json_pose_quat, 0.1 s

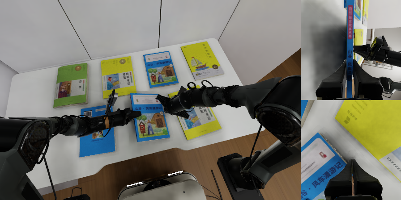R 298 -120 19, 20 23 -95, -66 -68 -30, 0. L 296 19 61, 14 -90 -41, -2 -42 91, 10. Camera 93 9 664, 39 -9 -92, -23 -97 0
{"right": {"position": [0.298, -0.120, 0.019], "rotation": [0.144, -0.916, 0.370, -0.050], "gripper": 0.000}, "left": {"position": [0.296, 0.019, 0.061], "rotation": [0.539, 0.839, 0.031, 0.065], "gripper": 0.010}}

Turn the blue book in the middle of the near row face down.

{"right": {"position": [0.297, -0.120, 0.019], "rotation": [0.143, -0.917, 0.370, -0.051]}, "left": {"position": [0.298, 0.018, 0.065], "rotation": [0.543, 0.836, 0.031, 0.071], "gripper": 0.000}}
